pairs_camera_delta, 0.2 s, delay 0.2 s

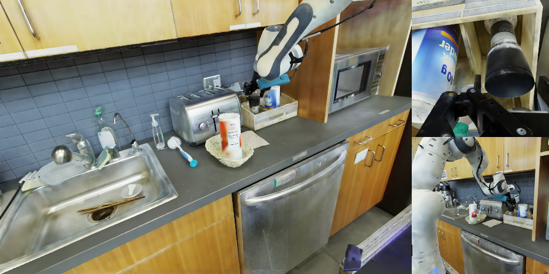R 246 -200 1005, -2 58 82, -95 24 -19, 70. Camera 435, -14 -90 -42

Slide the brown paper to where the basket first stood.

position x=+2 y=-25 z=-71 rotation rx=-2.6 ry=-0.2 rz=-0.9 grip=-1
